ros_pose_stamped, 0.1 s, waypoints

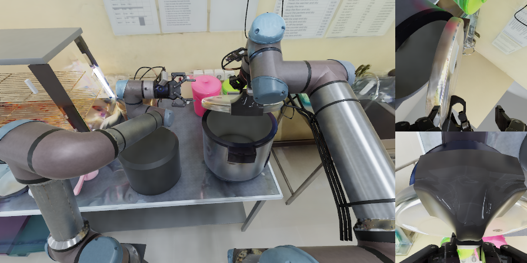R 520 -171 529, 52 -7 -85, 5 100 -6, 29. L 572 29 489, 14 -99 -9, 62 2 79, 80. Camera -85 -9 916, 69 3 -72, 4 -100 0
right_pose: {position: {x: 0.5202, y: -0.1713, z: 0.5286}, orientation: {x: 0.014, y: 0.962, z: -0.034, w: 0.270}}
right_gripper: {position: 0.0288}
left_pose: {position: {x: 0.5716, y: 0.0294, z: 0.4886}, orientation: {x: 0.679, y: 0.286, z: -0.175, w: 0.653}}
left_gripper: {position: 0.0803}

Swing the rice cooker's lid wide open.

right_pose: {position: {x: 0.5401, y: -0.1726, z: 0.5507}, orientation: {x: 0.017, y: 0.969, z: -0.034, w: 0.243}}
right_gripper: {position: 0.0000}
left_pose: {position: {x: 0.5710, y: 0.0290, z: 0.4888}, orientation: {x: 0.679, y: 0.285, z: -0.174, w: 0.654}}
left_gripper: {position: 0.0798}
